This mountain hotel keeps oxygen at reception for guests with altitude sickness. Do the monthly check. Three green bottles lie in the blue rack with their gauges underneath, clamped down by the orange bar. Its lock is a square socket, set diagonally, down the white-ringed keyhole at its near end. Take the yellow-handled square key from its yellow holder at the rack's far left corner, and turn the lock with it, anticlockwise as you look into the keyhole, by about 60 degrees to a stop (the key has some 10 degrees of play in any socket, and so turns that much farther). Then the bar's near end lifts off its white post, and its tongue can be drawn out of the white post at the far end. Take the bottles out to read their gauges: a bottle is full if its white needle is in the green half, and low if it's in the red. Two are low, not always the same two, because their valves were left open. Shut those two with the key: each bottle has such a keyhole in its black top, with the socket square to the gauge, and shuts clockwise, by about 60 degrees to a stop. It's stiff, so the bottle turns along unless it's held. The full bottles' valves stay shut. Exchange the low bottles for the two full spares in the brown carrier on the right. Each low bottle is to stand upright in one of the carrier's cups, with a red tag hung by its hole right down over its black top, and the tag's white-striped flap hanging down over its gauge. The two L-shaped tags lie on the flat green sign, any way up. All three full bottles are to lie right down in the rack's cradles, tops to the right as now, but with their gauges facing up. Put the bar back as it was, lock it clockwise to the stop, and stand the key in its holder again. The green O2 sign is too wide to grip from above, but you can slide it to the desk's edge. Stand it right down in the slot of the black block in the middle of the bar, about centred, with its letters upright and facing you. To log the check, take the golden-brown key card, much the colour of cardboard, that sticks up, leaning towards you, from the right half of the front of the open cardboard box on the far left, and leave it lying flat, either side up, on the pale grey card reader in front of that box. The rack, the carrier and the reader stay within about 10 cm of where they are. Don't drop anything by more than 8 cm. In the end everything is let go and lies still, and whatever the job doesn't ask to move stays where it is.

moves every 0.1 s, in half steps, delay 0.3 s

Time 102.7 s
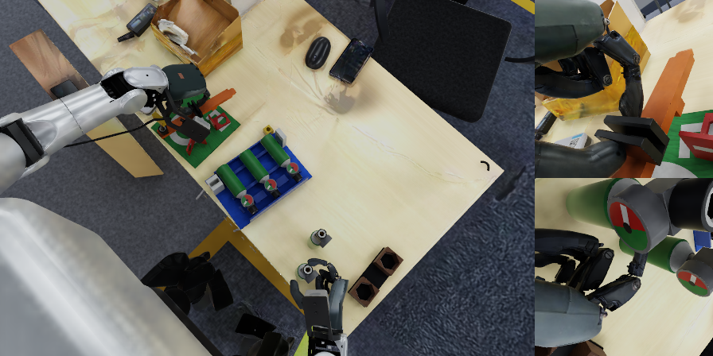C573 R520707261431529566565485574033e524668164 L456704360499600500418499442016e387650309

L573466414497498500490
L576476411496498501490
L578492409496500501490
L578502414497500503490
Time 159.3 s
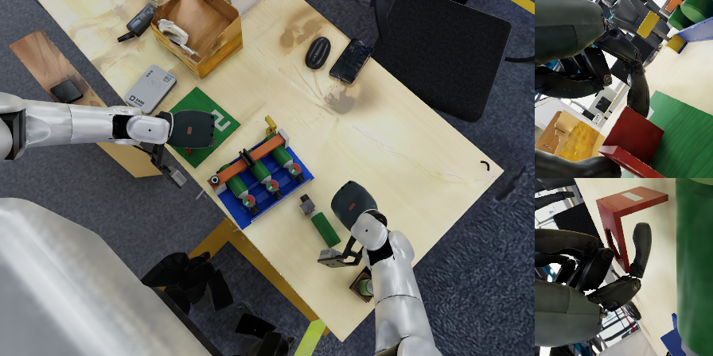C573 R553719294550584521428526564044e547644220 L456718345507588548401500514035e383642318

R493498504501500501523
R493498504500500500517
R497498503500500500509
hold
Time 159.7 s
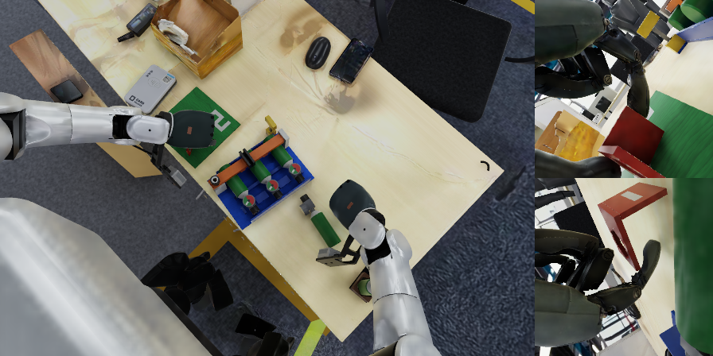C573 R552719295550584521428526564073e546644221 L456718345507588548401500514035e383642318

hold
hold
hold
R496498507500500500508
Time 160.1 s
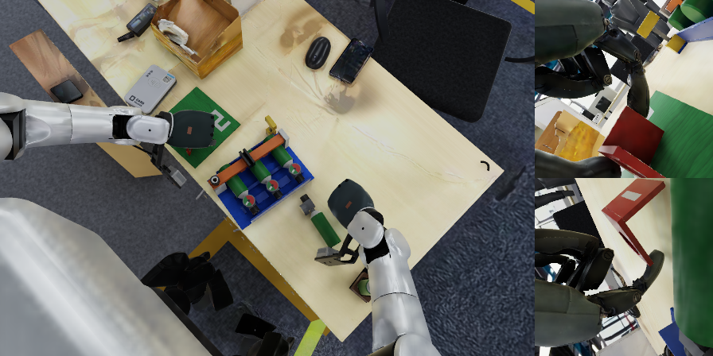C573 R552719295550584521428526564080e546644221 L456718345507588548401500514035e383642318

R491496511500500500508
R487490515501500501510
R487486515501500501508
R491462511500502500505
R491438508
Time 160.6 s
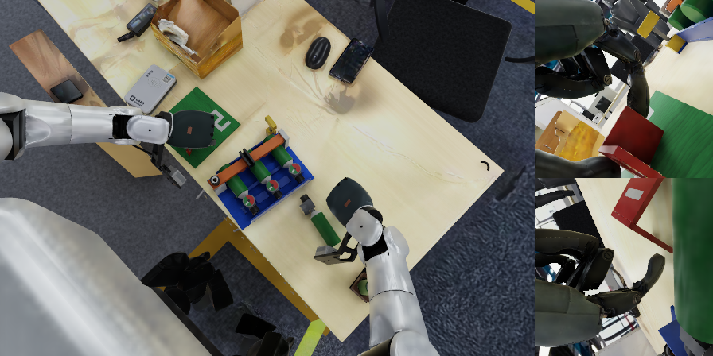C573 R550719297549584521428526564088e546643222 L456718345507588548401500514035e383642318

R504438499506516511500
R504448493507532521500
R497462483507542530500
R489470480507548535500
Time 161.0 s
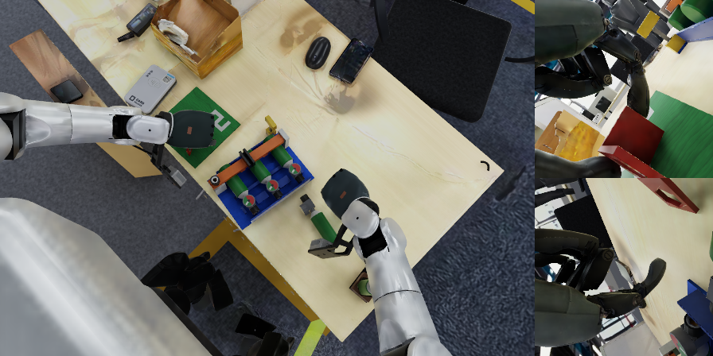C573 R547708299547586520430522568091e551643218 L456718345507588548401500514035e383642318

R489478477505548537500
R487480479507548538500
R489490480507552538500
R487500482505552540500
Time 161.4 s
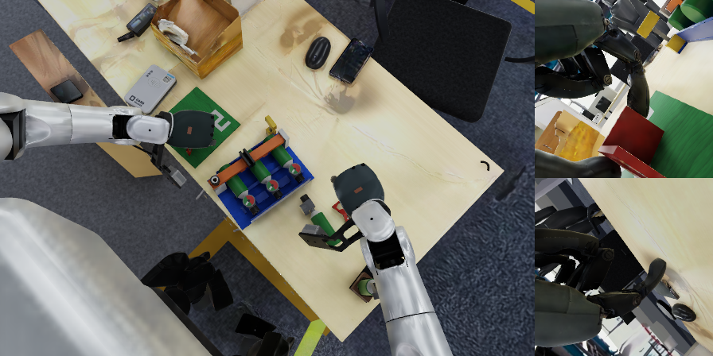C573 R546699298529595512455502589091e555647209 L456718345507588548401500514035e383642318

R485512484505548540496
R485516490507546535500e444544474
R484520493507544535492
R480526494507544538492
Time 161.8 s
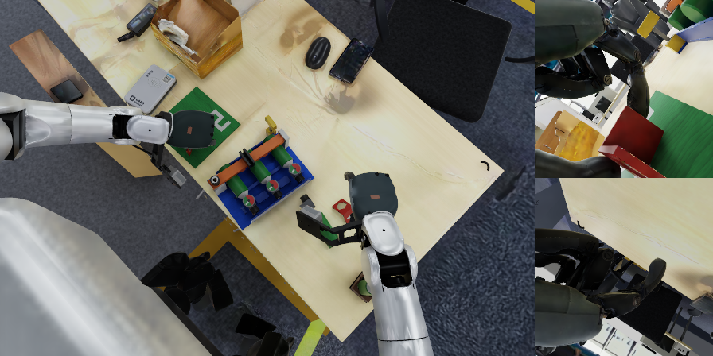C573 R546696295506599512494489599091e550655202 L456718345507588548401500514035e383642318

R487532498508546537491
R489536500508548537494
R489538500507548538490
R489538500507548538493
